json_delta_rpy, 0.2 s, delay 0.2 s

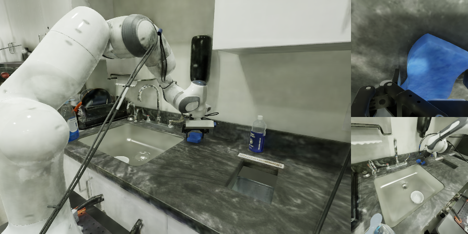R 735 -15 9, 28 18 -94, -53 85 0, 88. Camera -100 -441 395, 80 54 -27, 56 -83 0

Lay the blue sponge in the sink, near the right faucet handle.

{}
